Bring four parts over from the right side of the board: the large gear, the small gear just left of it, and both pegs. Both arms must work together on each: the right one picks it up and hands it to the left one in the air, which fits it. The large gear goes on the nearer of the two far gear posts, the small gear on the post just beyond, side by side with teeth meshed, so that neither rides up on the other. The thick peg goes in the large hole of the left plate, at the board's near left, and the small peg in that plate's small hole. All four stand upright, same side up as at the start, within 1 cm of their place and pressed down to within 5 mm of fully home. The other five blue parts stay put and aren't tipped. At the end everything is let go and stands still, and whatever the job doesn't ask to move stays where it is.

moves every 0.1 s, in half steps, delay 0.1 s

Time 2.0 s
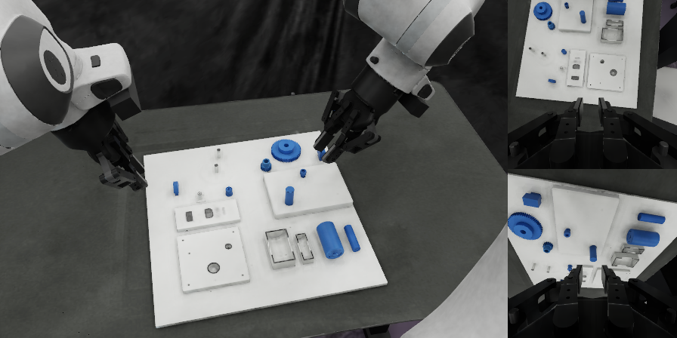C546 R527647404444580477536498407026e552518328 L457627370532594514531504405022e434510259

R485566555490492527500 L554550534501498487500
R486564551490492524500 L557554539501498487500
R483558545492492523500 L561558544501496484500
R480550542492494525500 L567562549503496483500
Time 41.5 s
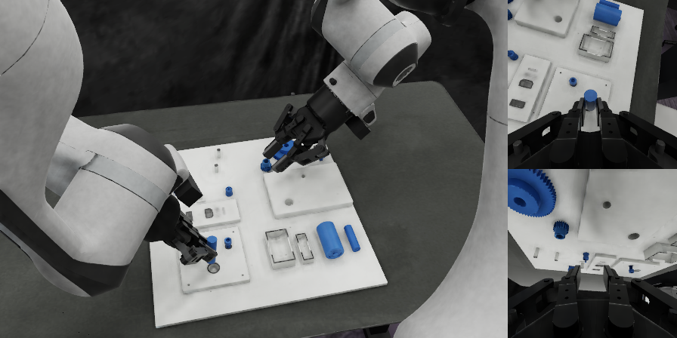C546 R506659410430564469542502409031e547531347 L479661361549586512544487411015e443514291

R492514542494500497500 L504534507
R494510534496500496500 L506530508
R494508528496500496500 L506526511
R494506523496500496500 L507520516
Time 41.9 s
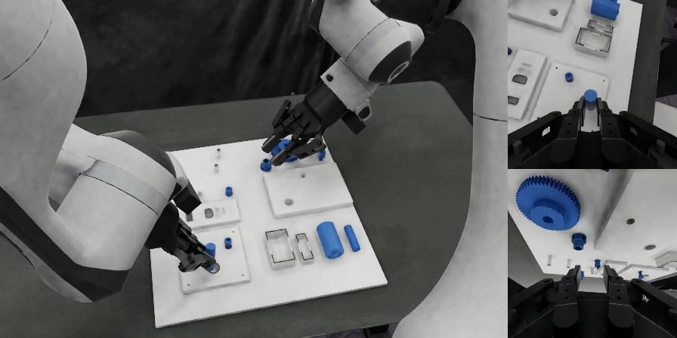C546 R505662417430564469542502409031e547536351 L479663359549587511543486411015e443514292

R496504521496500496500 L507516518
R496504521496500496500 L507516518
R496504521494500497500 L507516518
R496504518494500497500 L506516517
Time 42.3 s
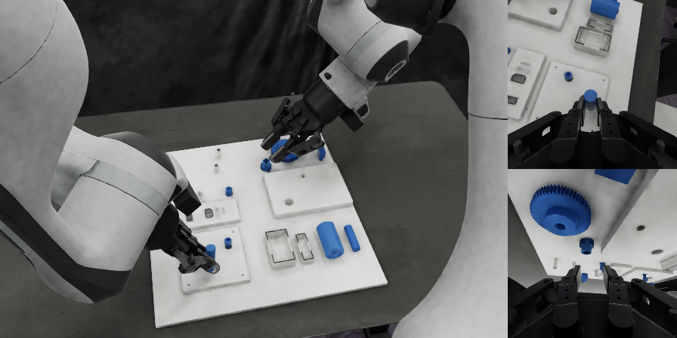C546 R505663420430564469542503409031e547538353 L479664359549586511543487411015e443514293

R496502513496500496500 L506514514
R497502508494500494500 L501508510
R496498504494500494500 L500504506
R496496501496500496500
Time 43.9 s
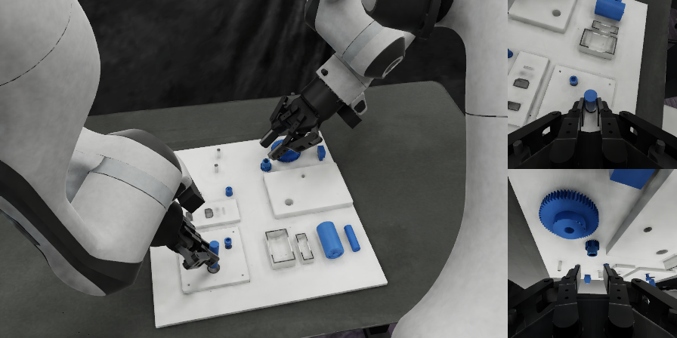C546 R504663422431564468542500409031e547540355 L480665362550586511543487411015e444516297

L497500492
L499500493
hold
hold
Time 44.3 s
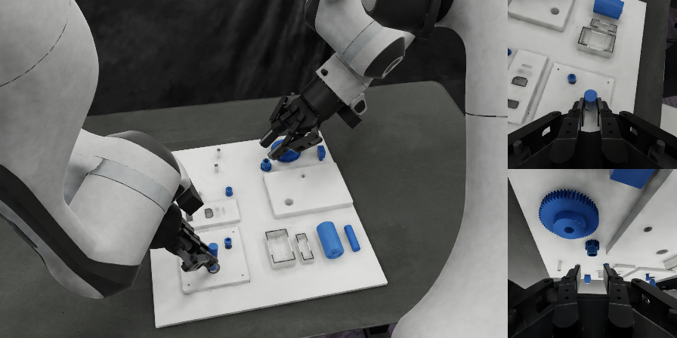C546 R504663422431564467542500409031e547540355 L479665361549586511543487411015e444516296

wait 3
R499510499 L501504501
R497516497 L501508501
R497520497 L501510501
R497524497 L501512501
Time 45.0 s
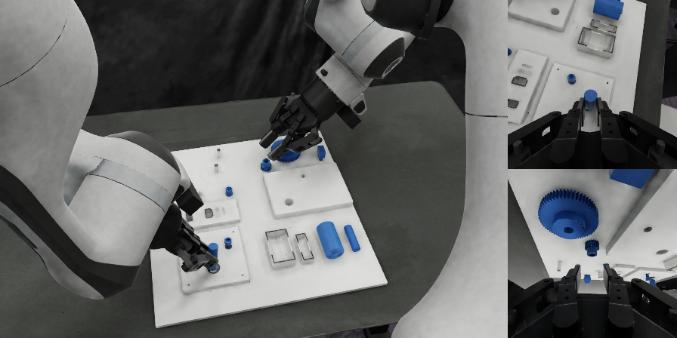C546 R504663422431564467542499409031e547540355 L479665361550586511543487411015e444516296

R497528500 L500514503
R497528503 L499516501
R497526506 L499516501
R497524508 L499518501
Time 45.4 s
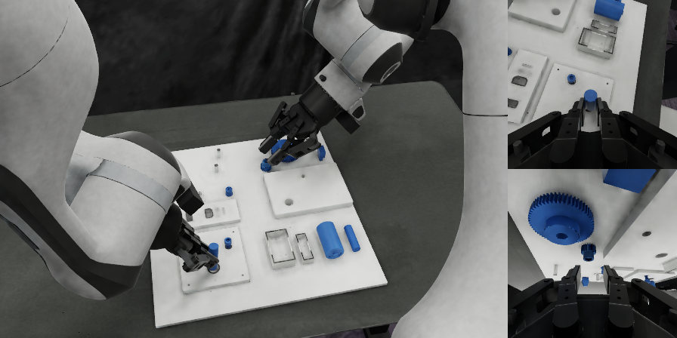C546 R504666420431564466543498410031e546541356 L480665361550586512544486411015e444516296

R499522513 L499518501
R499518513506500500500 L499518501
R499516516507500501500 L499518501
R499514516507500501500 L499518501
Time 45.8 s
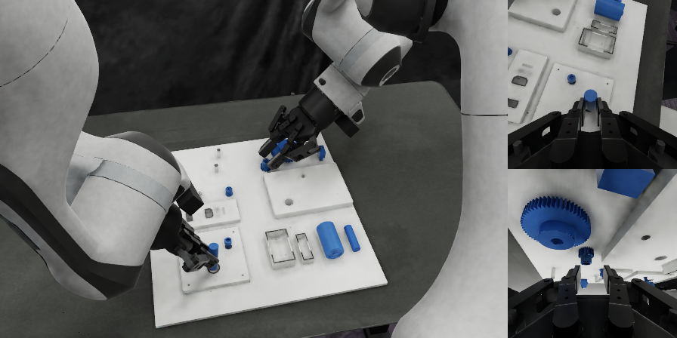C546 R504667419431563465543497410031e546542356 L480665361550586512544487411015e444516296

R500512517508500500500 L499518501
R500512517508500500500 L500514503
R497512514 L501510507
R496508510 L501504510
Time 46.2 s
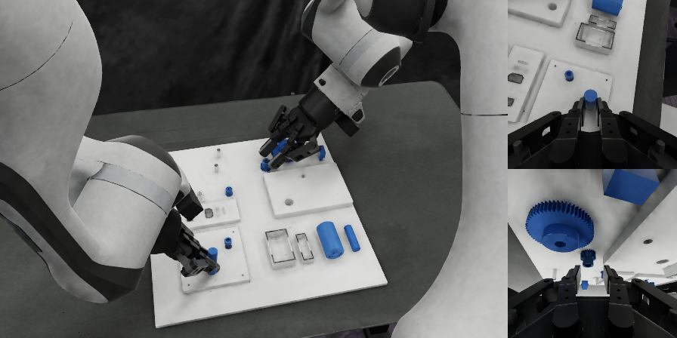C546 R504668420431564466543499410031e546542357 L479667360549586511543487411015e444516297

R496504507 L503504508
R497502506 L501504507
R497498503 L500504503
hold
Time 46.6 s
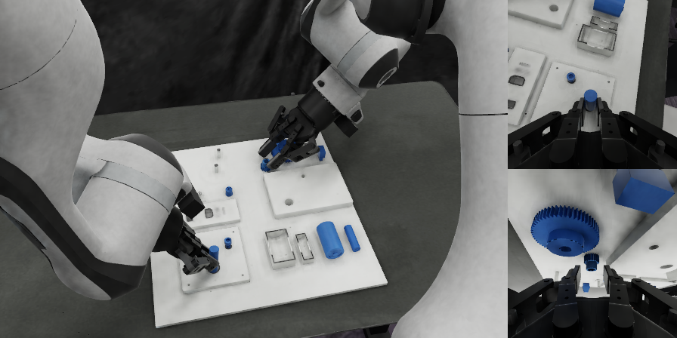C546 R504669421431565467543500410031e546543357 L480667361550586511543487411015e445516298

hold
L497502497
L497502497
L497502497
L497502497
L497502497
L497502497
L497502497
L499502499
L499502501
L499504501
L500504503
L501504504
L501504507
L501504507
L501504504
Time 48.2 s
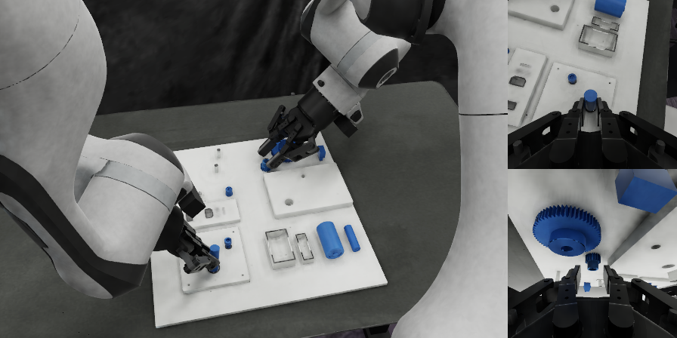C546 R503669422431564468543500410031e546543357 L480668362550586511543487411015e445517299

L501502504
L500498503
L500496500507500496490
L499498499514500491490
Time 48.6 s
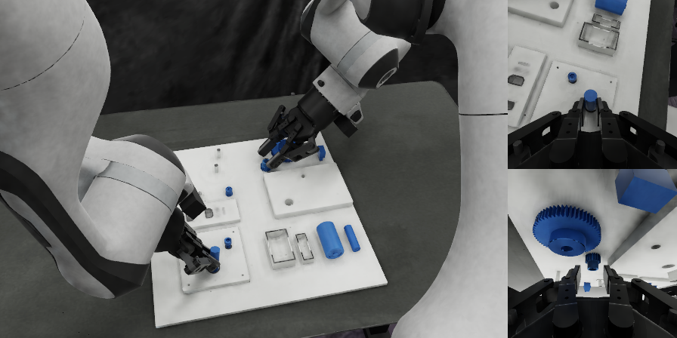C546 R503669422431564468543500410031e546543357 L480669362549586511543486411015e445517300

L497498497520500489490
L496500496523500486490
L496500496523500486490
L496502496524500487490
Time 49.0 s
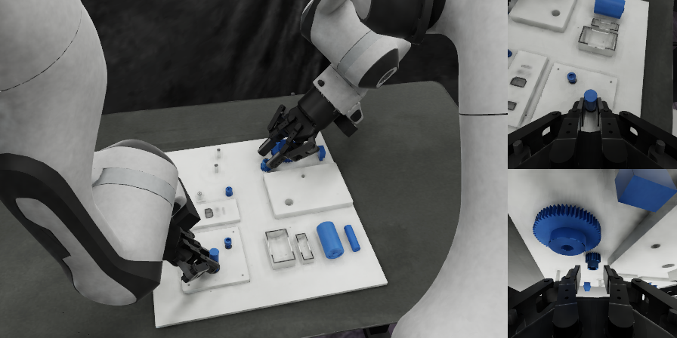C546 R503669422431564468543500410031e546543357 L480669361553582519542494410015e445517301

L497500497516500490490
L497500497508500494490
hold
hold
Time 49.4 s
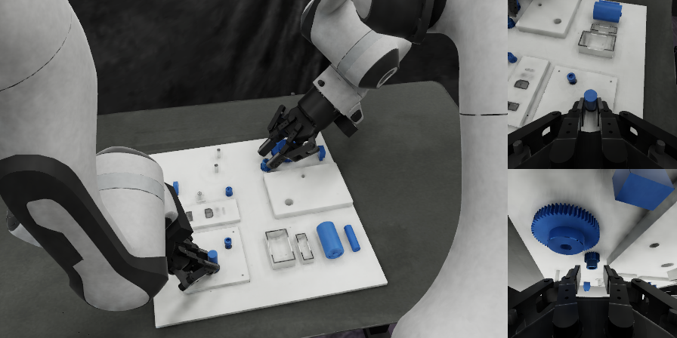C546 R503669421431564468543500410031e546543357 L479669361556579525542499409015e444517301

hold
R501502501500500500469 L499498499501498496514
R501502501500500500469 L499498499501498496512
R501502501500500500472 L499498499500498497512
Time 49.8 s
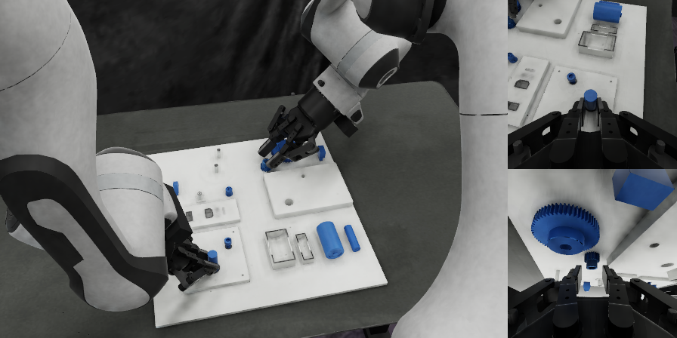C546 R503669421431564468543500410021e546543357 L479670361557578526542499409018e444518301

R501502501500500500486 L501498499501500499505
R501502501500500500486 L508494500
R501502501500500500486 L510490501
L508492500
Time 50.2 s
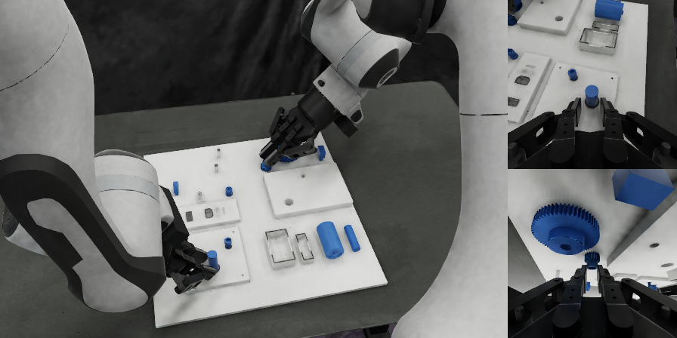C546 R503669421431564468543500410014e546543357 L478670361557578526543499410027e443518302

L506492500
L506492500
L506492500
L506492500
R501486501 L492480494
R501472501 L479466490
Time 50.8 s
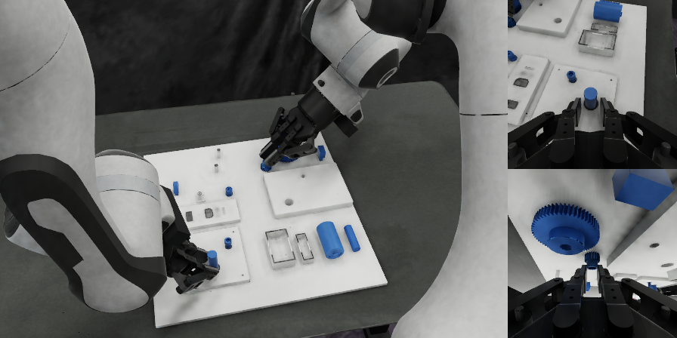C546 R503669421431564468543500410014e546543357 L479670361557578526542499409027e443518301

R501458501 L466456483
R501446499 L453450476
R500444494 L460456503497498500507
R501448487494500500490 L472464531496498499507
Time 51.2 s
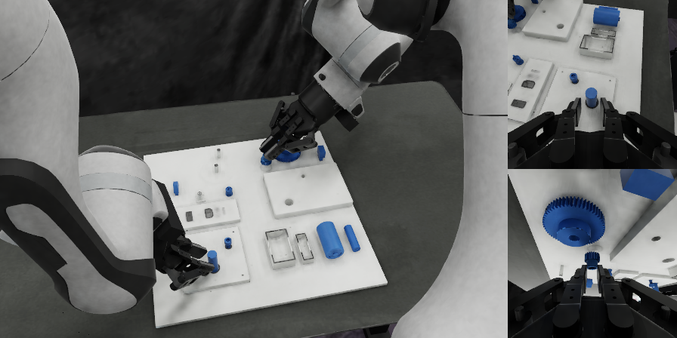C546 R503665423430565469542503409014e546541356 L477665360557577527542501409027e442515297

R487460487493500499490 L486474562496498499507
R475470492492500497490 L494484582
R463478494492498497490 L497490593
R452480497492498497490 L499500600
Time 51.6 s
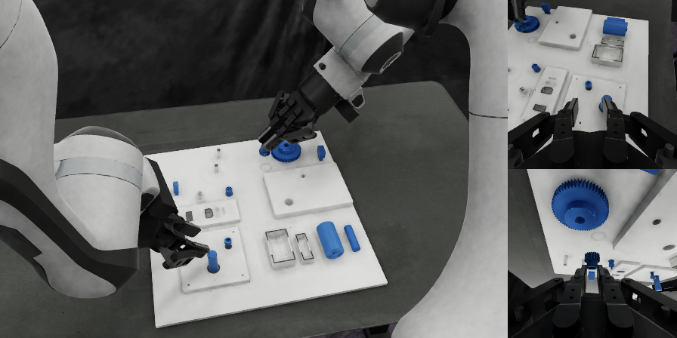C546 R502660424430565470542503409014e546539354 L475659367558576528542502409034e441514293

R446480503493498499490 L497510605493500501500
R449480509494498497490 L497518602492500503500
R463484511 L500526605492498503500
R477490509 L503528607492498503500
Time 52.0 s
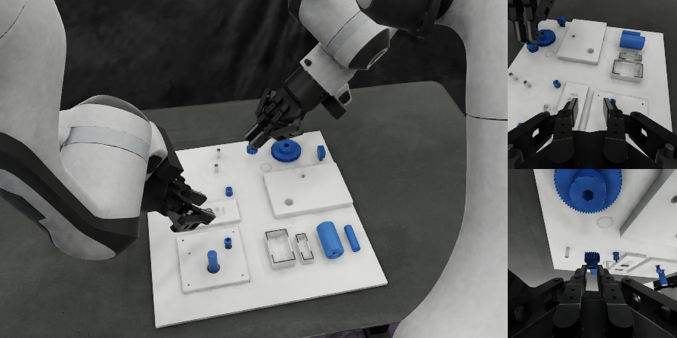C546 R496658423430564468543502410014e545538353 L477656381559576529542502409034e441516298

R489494506 L503530605492498503500
R494496506 L504532606493498504500
R494498506 L506534607493498504500
R494498506 L506534605493498504500
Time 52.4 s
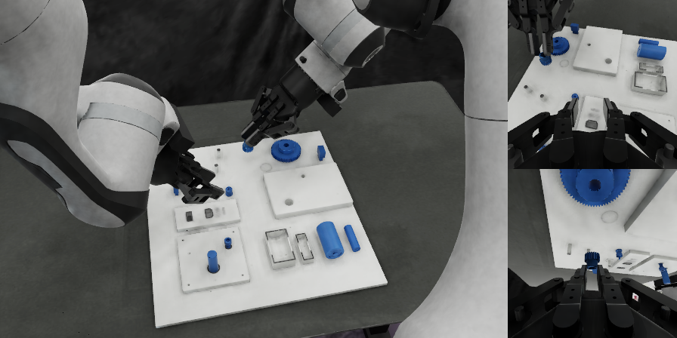C546 R494658424431565468543502410014e544538353 L480656394560575528542501409034e442520306

R496498504 L507536603493498504500
R496500501 L506536596496498504500
L504536586496498504500
R500504497 L502534575494498506500
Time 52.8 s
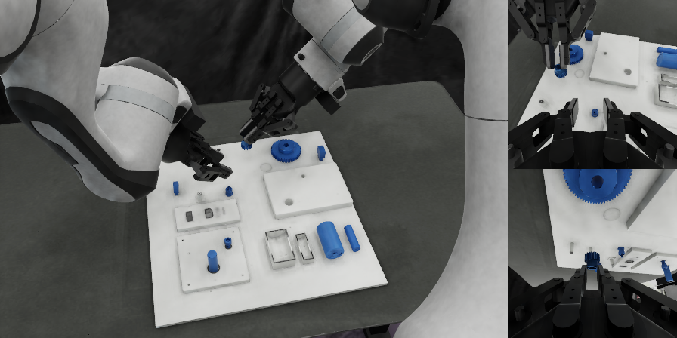C546 R493657425431565468542500409014e544538353 L483657406560575528542501409034e443525313

R503504497 L499532561494498506500
R501504499 L496528552494498506500
L496526544494498506500
L494526540494498506500
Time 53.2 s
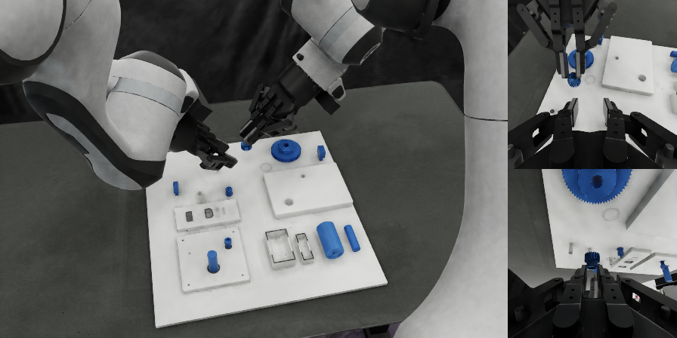C546 R493657424431565468542500409014e544539353 L485658414560575528542501409034e444528318

L494524537494498506500
L496526535494498506500
L494526534494498506500
L494526534494498506500
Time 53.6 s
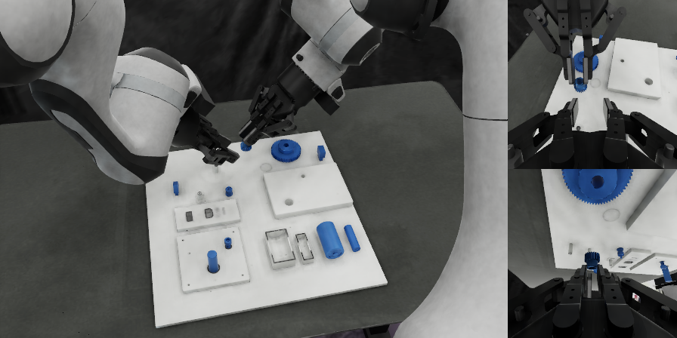C546 R493657424431565467543499410014e544539353 L486658417560575528542501409034e445530320

L492524528494498506500
L490524524494498506500
L490524518494498506500
L489522514494498506500
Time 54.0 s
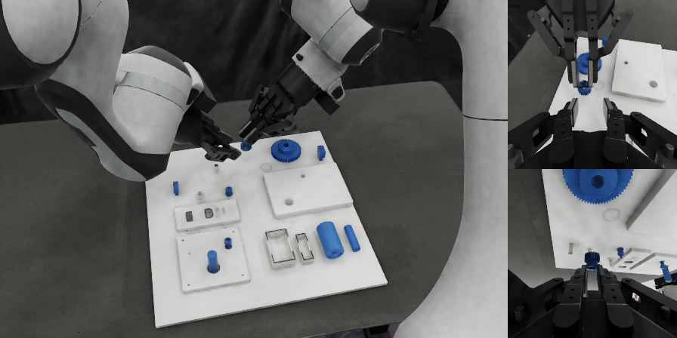C546 R493657425431565467543499410014e544539353 L486659419560575528542501409034e445531321

L489522514494498506500
L489522514494498506500
L490520513494498506500
L494516511
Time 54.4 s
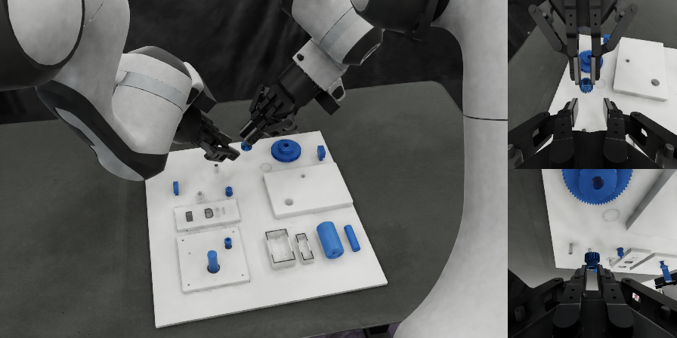C546 R494657425431565467543499410014e544539353 L486660420559576527542500409034e445532322

L497510508
L500502503
hold
L500494497
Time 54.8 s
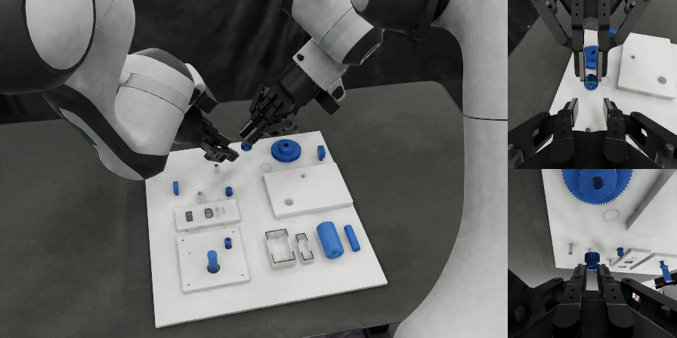C546 R494657425431565467543499410014e544539353 L485662421558577527543499410034e446534324

L499494496
L499494496
L499494496
L499494496
L499494496
L499494496
L499494496
L499496496
L497498494
L497500494
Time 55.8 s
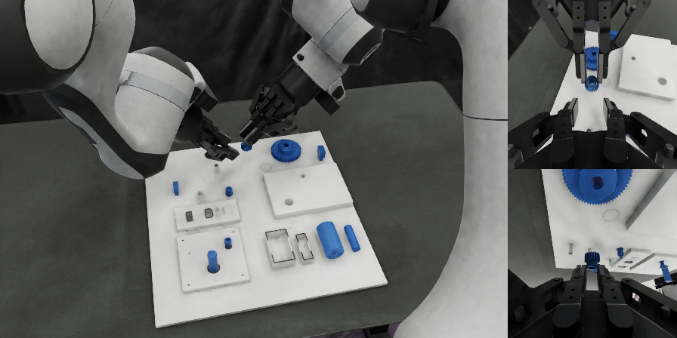C546 R494657425431565467543499410014e544539353 L485662422558577527543500410034e446533324

L499502493
L499502493
L499500493
L499500496
hold
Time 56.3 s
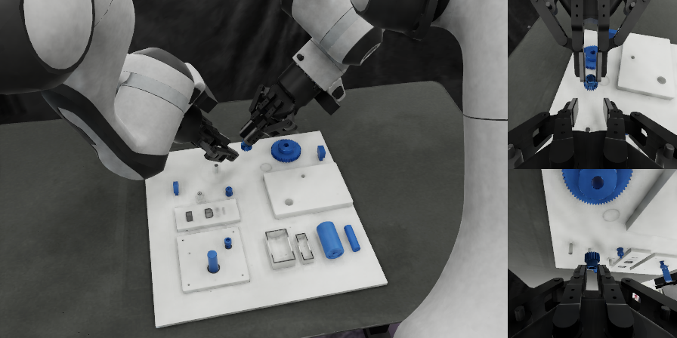C546 R494657425431565467543499410014e544539353 L485662421558577527543499410034e446533323

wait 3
L511502506
L518502510
L523502511
L527504516
L530504518
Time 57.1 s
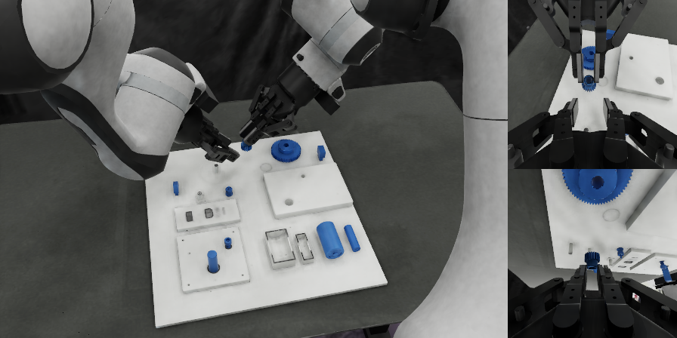C546 R493657425431565467543499410014e544539353 L486662420558577526542499409034e446533323

L528506523
L530506527
L524508527
L523510525
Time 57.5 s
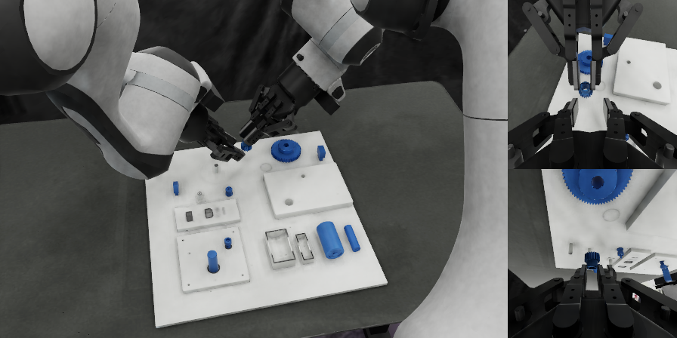C546 R493657425431565467543499410014e544539353 L488661421558577526542499409034e447533323

L520514525
L518516524
L516516524
L513516524
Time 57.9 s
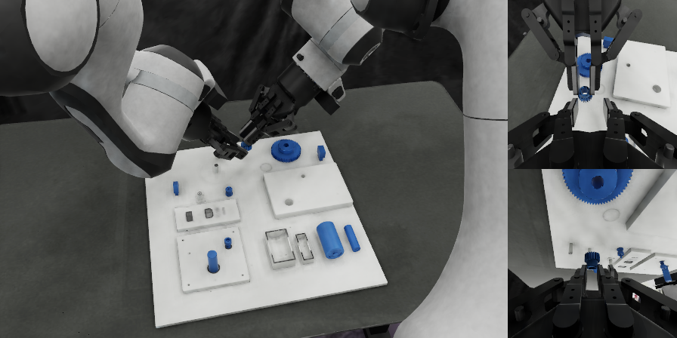C546 R493657425431565467543499410014e544539353 L490660421559577526542499409034e447533323

L513516524
L511516520
L509514514
L506510508
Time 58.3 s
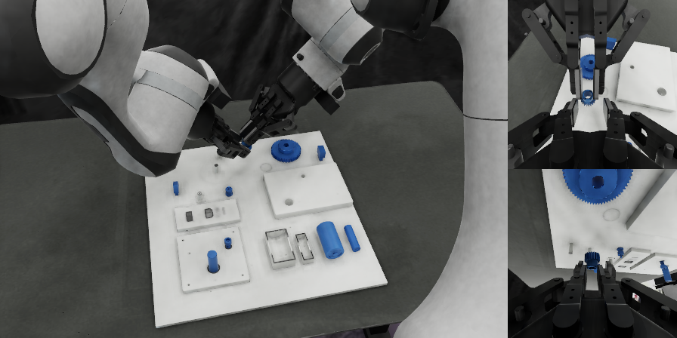C546 R493657425431565467543500410014e544539353 L491662423558577527543499409034e448535324

L501502504
L497496500
L497492497
L497492497
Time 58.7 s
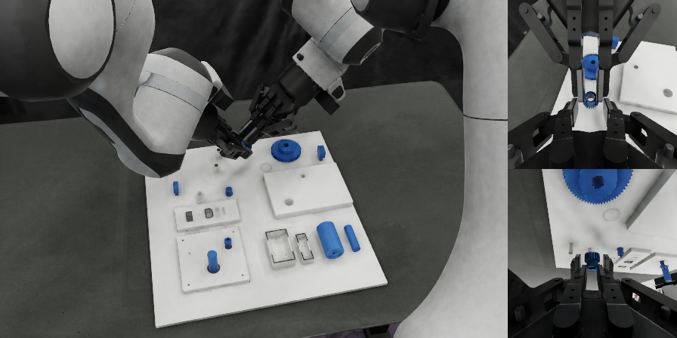C546 R493657425431565467543500410014e544539353 L492663424558577527543499410034e448536326

L497492494
L497492494
L497492494
L497494494
L497494494
L497496494
L496498493
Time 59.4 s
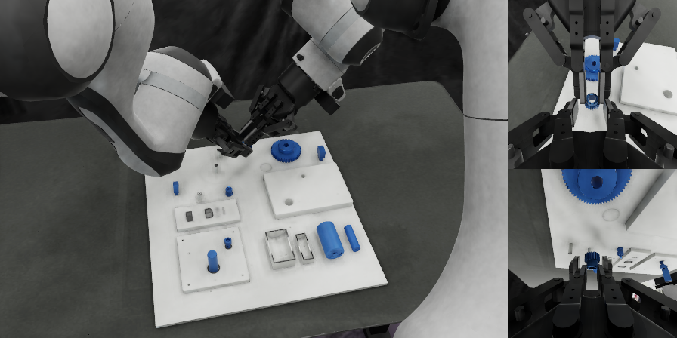C546 R493657424431565467543499410014e544539353 L492662425558577527543500410034e448536326

L497500492
L497502492
L497502494
hold
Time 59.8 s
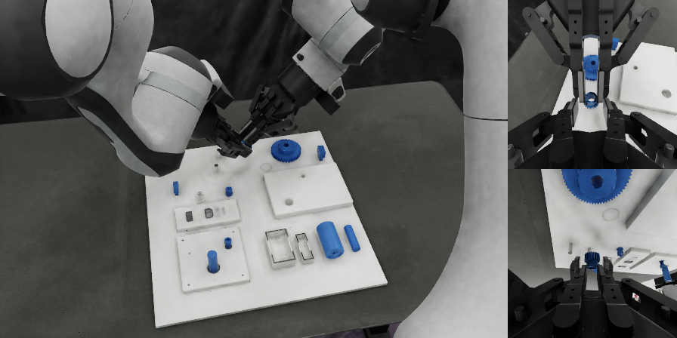C546 R493657424431565467543499410014e544539353 L491662424558577527543499410034e448536325

hold
hold
hold
hold
L503500500500502500466
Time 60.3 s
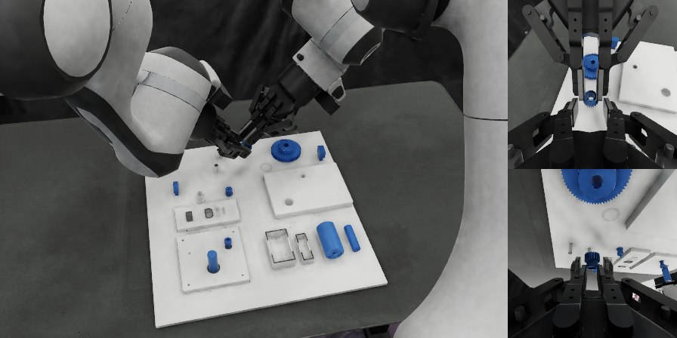C546 R493657424431565467543499410014e544539353 L491663424558577527543499410034e448536325

L503500500500502500466
L503500500500502500467
L501500501500502500481
L501500501500502500481
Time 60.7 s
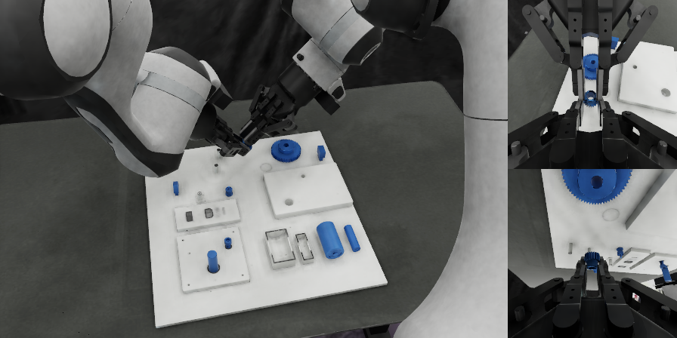C546 R494657424431565467543499410014e544539353 L491662424558577527543499410019e448535325

L501500501500502500481
hold
hold
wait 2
R501500501501500501516
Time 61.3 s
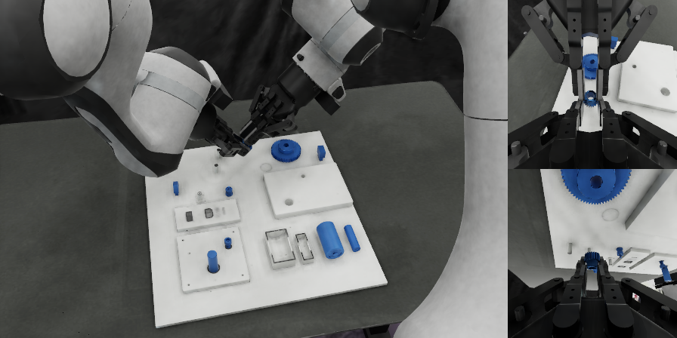C546 R494657424431565467543499410014e544539353 L491663424558577526542499409019e448535325

R501500501501500501516
R501500501501500501516
R500500503501500501508
L499500504
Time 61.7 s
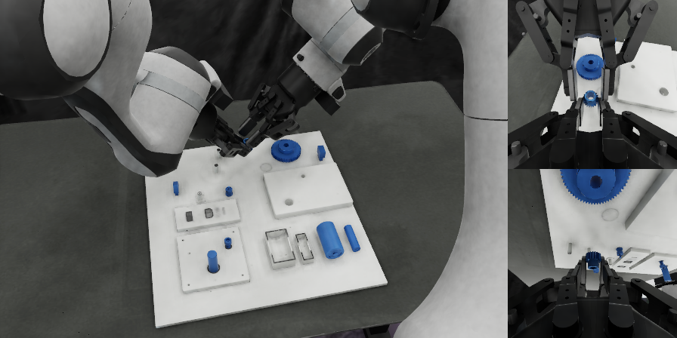C546 R494657424431565467543499410030e544539353 L492662423558577526541499409019e448535325

L499500504
L499500504
L499500504
hold
hold
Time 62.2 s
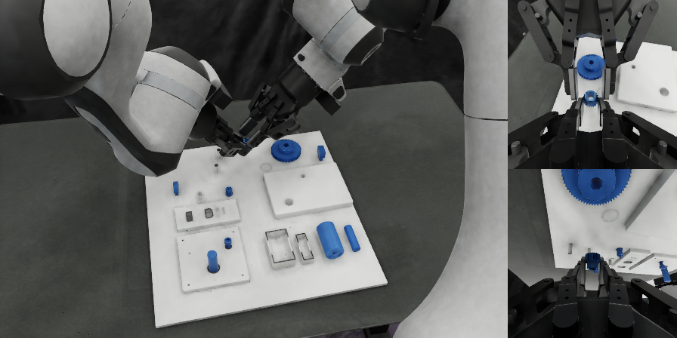C546 R494657424431565467543500410030e544539353 L491662424558577526542499409019e448535325

hold
R516484510
R534468517
R557484525499502501517 L483500506
R574506531497500500517 L467498510
R578526530497498500515 L458496514
R575542530 L446496517499500501490
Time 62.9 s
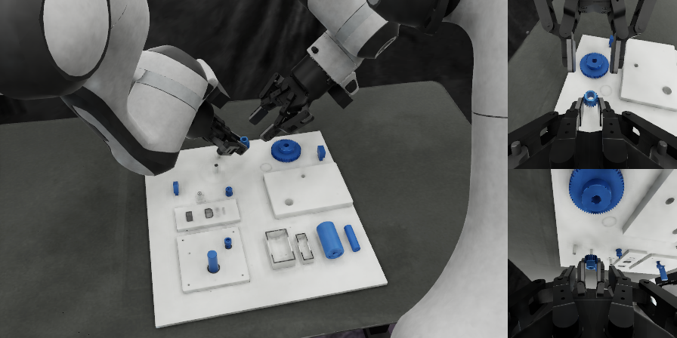C546 R501655428430564470541501409045e547538354 L489662425557577527543500410019e447535325

R564552527496494499500 L443496517
R554554525496494499500 L448496516499502501490
R544548524496494499500 L456498513
R535540521496494499500 L469500509
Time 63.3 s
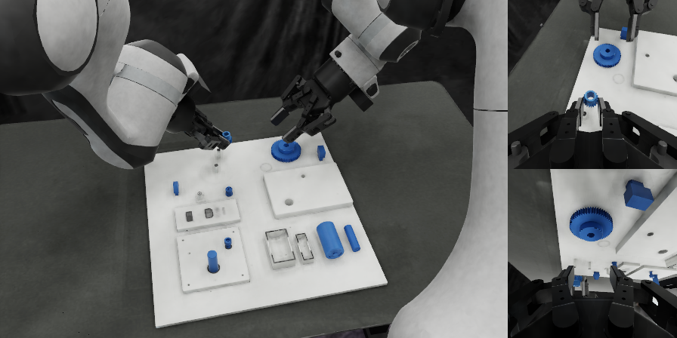C546 R511659431429564471540502408047e551542357 L480662428556578528544500410019e445535326

R523528514497494497500 L483510503
R513520510497494497500 L494518500
R507514507497494497500 L501524499
R504512504496492496500 L501528499
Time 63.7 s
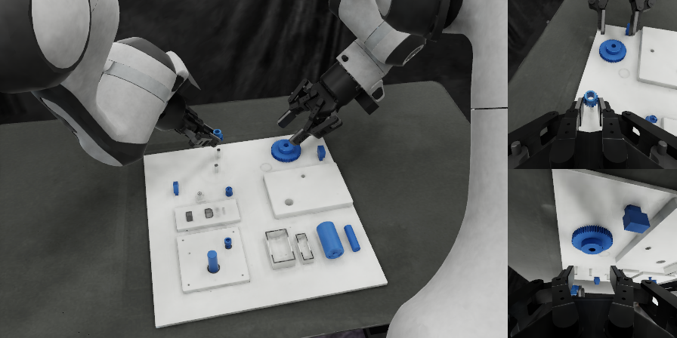C546 R514662433429564471540502408047e552545359 L476662429556578528544500410019e444536326

R506512503496492496500 L503532500
R506514503494494497500 L501532501
R504514504496496499500 L501530504
R503514503 L501522507
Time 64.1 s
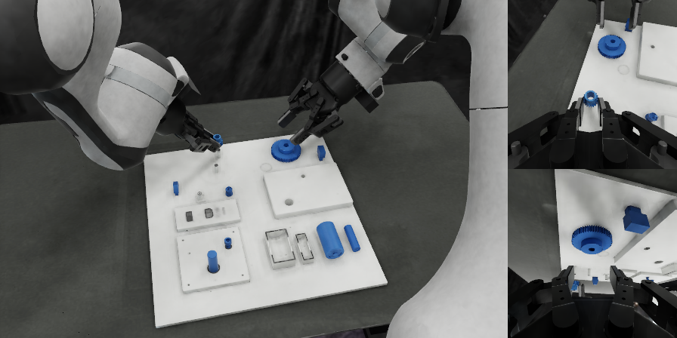C546 R514662433430564469542501409047e552545359 L476664428555579527544499410019e444537327

R500510503 L501516507
L504512507
R497496500 L503510506
R499494499 L503510506
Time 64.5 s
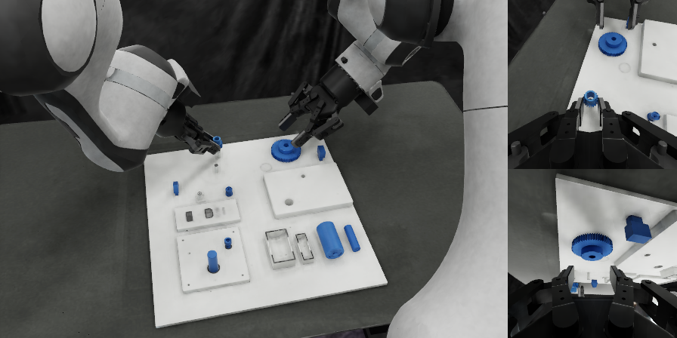C546 R514664433430564467543500410047e552548361 L476666428555579526544499410019e444538328

R500494497 L504510504
R503494497 L504508504
R503494497 L503504503
R501494496
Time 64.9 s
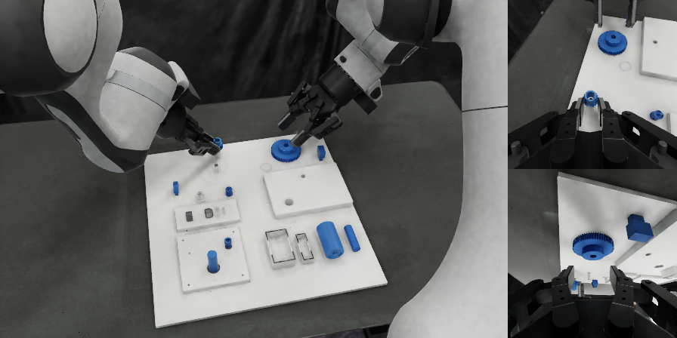C546 R514664434431564467543500410047e551548361 L476667428556579526542500409019e443539329

R500494497
R500494497 L503496500
R500494497 L501496499
R500496497
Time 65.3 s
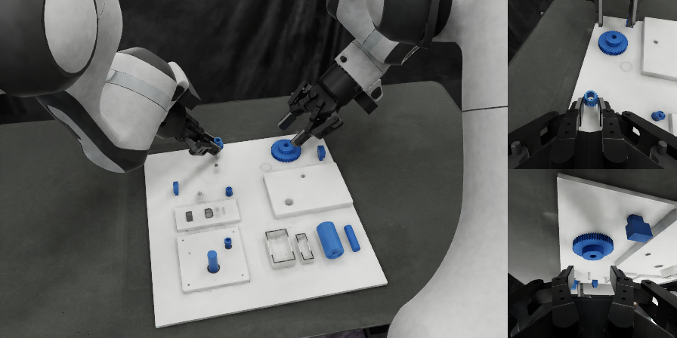C546 R514664434431564467543500410047e551548361 L476667429556578526542500409019e443539329

R499496496
R500498494
R500500494
R500500494
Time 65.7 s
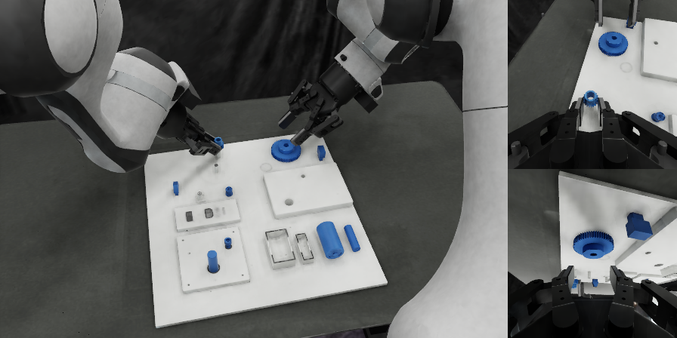C546 R514663434431564467543500410047e551548361 L477667429557578526543500409019e443539329

hold
hold
hold
hold
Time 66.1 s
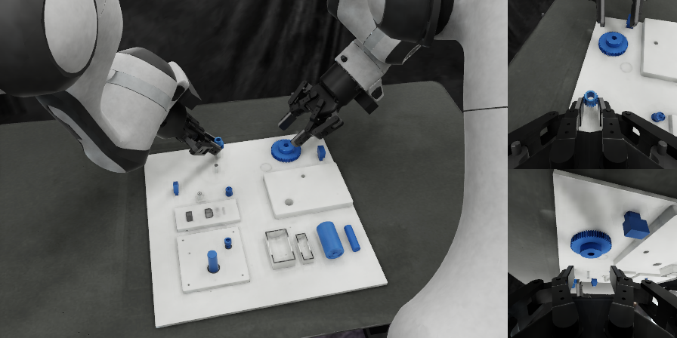C546 R514663433430564467543499409047e552547361 L477667429557578526543500409019e443539329

hold
R499512501 L500502497
R499520501 L500504497
R497522503 L500504497
R497526506 L500506497
R497530506 L499508496
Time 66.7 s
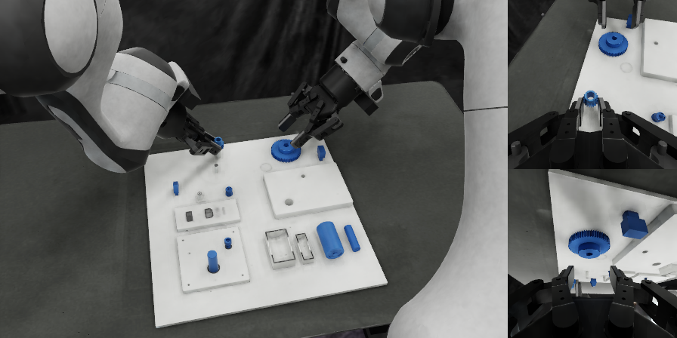C546 R514664432430563466543499410047e551547360 L477667429557578527543500410019e443539329

R497536508 L499510496
R497536508 L499512496
R499536510 L499514496
R499534513 L499518496
